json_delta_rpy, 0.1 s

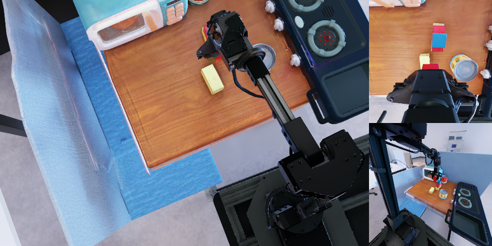R 348 42 142, 1 0 -100, 5 -100 0, 28. Camera 149 188 956, 11 -4 -99, -34 -94 0

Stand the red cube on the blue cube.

{"arm": {"position": {"x": 10.8, "y": -2.3, "z": -0.8}, "rotation": {"roll": 0.0, "pitch": -0.3, "yaw": -0.3}, "grip": 0.33}}
